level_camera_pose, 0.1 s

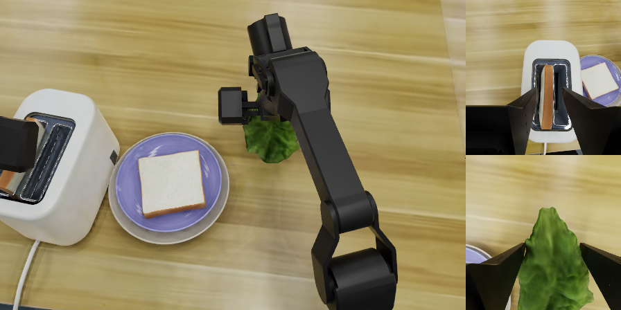R 67 637 403, -2 93 37, 100 1 3, 71. L -325 491 277, 11 85 51, 98 -1 -20, 34. Camera 728, 0 89 45, 100 0 0
R517659351498593537600501503071 L419623319511585551598499480034

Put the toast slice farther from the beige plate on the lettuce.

R517659351498593537600501503069
